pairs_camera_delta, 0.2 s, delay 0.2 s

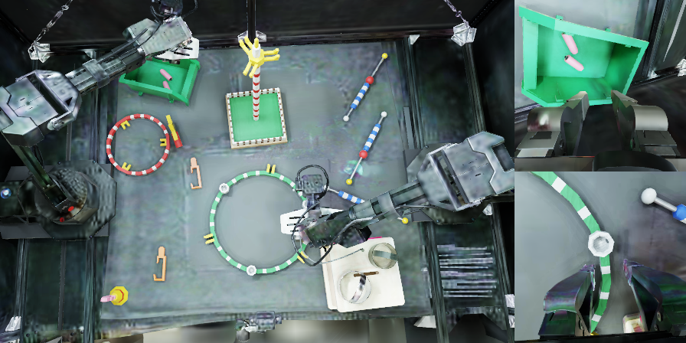R 137 117 1028, 7 -6 100, 100 -7 -7, 29. L -248 -283 1000, -42 -6 91, -91 -4 -42, 25. Camera 1052, 0 -21 -98

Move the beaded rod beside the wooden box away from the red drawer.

R: position x=+15 y=-8 z=-39 rotation rx=-5.4 ry=-3.3 rz=-10.0 grip=+9 | L: position x=+0 y=+0 z=+0 grip=+1
